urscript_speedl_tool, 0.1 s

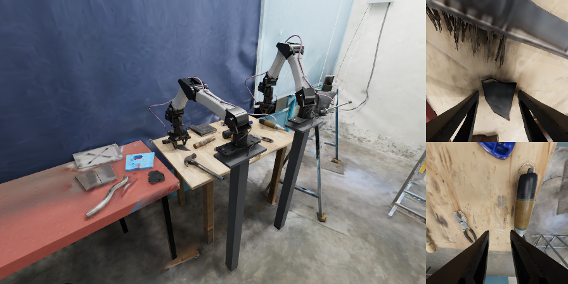R 377 526 1311, 0 100 -1, 76 0 64, 33. L -210 633 1057, 1 100 -1, 73 0 68, 61. Camera 646, 0 50 87, 100 0 0

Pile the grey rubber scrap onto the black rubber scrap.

speedl(in_tool([0.000, 0.000, 0.000, 0.00, 0.00, 0.00]), a=5) # right
rq_move(159) # right
speedl(in_tool([0.005, -0.001, 0.000, 0.01, -0.02, 0.00]), a=5) # left
rq_move(193) # left
